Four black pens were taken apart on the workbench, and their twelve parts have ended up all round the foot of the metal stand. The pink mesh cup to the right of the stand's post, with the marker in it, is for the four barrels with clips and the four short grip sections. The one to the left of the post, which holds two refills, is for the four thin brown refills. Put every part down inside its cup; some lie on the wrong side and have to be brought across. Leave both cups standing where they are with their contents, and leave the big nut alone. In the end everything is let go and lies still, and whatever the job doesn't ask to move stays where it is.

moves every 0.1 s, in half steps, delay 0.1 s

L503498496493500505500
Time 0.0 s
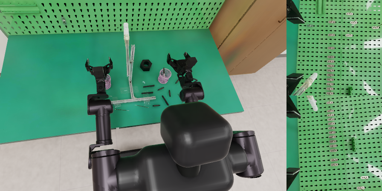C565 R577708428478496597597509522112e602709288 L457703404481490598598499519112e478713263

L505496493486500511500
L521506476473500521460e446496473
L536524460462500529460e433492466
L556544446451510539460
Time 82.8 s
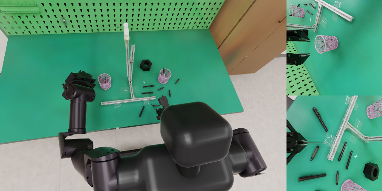C565 R550780347469583546582499557001e617712262 L446741385530579554425484564029e451699273

R358496484501494504500
R374500487502494502500e434504534
R384500489e443500540
R409504498
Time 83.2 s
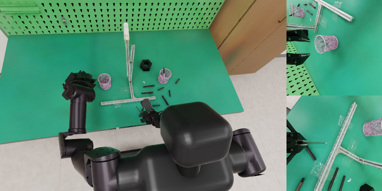C565 R527781343467583545581500559001e604714266 L446741385530579554425484564029e451699273

R417506498502496502500
R443514499
R463520503e490494533
R484518507e504496531
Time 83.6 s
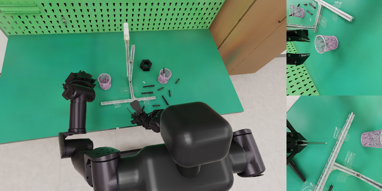C565 R512785340465583544580501560001e596713271 L446741385530579554425484564029e451699273

R498512512
R502504513504500499516
R499498506502500500516
R499496506502500500512e514498521
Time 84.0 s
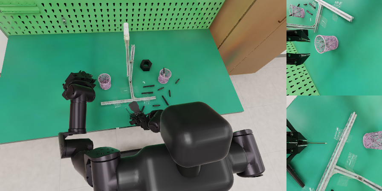C565 R512787341466583545579500561009e596713274 L446741385530579554425484564029e451699273

R498496508e514496521
R503496515
R500494510
R498496502
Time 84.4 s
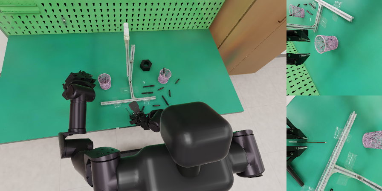C565 R512787342466582545579499561016e597712276 L446741385530579554425484564029e451699273

hold
hold
hold
hold
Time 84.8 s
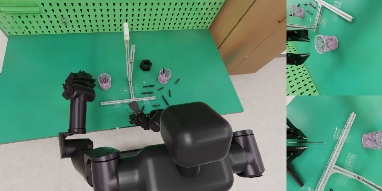C565 R512787342466582545579500561016e597712277 L446741385530579554425484564029e451699273

hold
hold
R500486500
R500472500
R517460509498486487511
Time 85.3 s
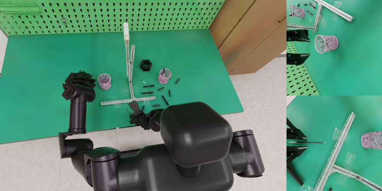C565 R512785342466582545579499561016e598712278 L446741385530579554425484564029e451699273

R535456517495472473511e519480577
R560448546495458464507e527458623
R583450565496446458500
R597458578494442458500
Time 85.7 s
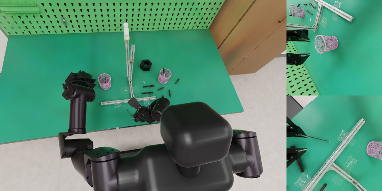C565 R524777345476592529556489582026e602703297 L446741385530579554425484564029e451699273

R596466574490438457500
R603474579489438461500
R604478584489440465500e519350622
R595488578491450472500e508376583
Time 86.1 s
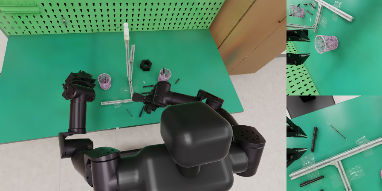C565 R541774353490599507510494599026e607683321 L446741385530579554425484564029e451699273

R578494570494460478500
R547504540494474487500
R526510523496484491500
R505508507497492495500
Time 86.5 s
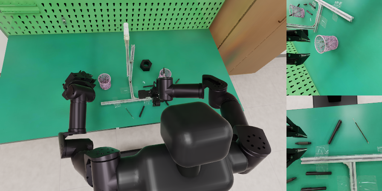C565 R551775361500600500488500599026e607670330 L446741385530579554425484564029e451699273

R501502504
hold
hold
hold
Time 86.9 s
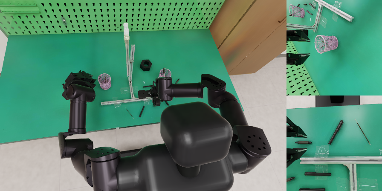C565 R552775362500600500487500599026e606670330 L446741385530579554425484564029e451699273

R500516500
R500530500500502500500
R501546496
R501554496500504500500
R501550494
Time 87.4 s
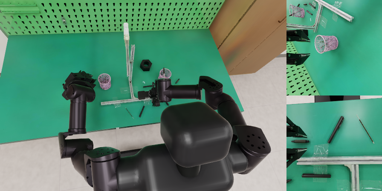C565 R552783363500600501489499599026e603673329 L446741385530579554425484564029e451699273

R499542494
R499528496
R499518496
R498508498500500500474
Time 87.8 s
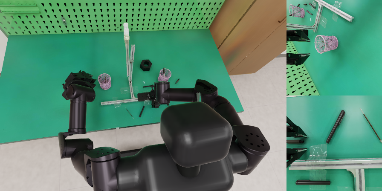C565 R552789362501600501490499599026e601677327 L446741385530579554425484564029e451699273

R498504498498500500474
R498502498498500500485
R498502498500500500492e505508495
R500502498500500500492e507508495
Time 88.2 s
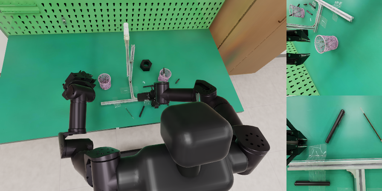C565 R552789363501600501489499599010e600677326 L446741385530579554425484564029e451699273

R500504492498500502492
R501502496
R503502496
R503502496
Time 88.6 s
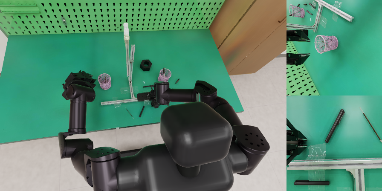C565 R551789363500600501490499599010e600678326 L446741385530579554425484564029e451699273

R501502496
hold
hold
hold
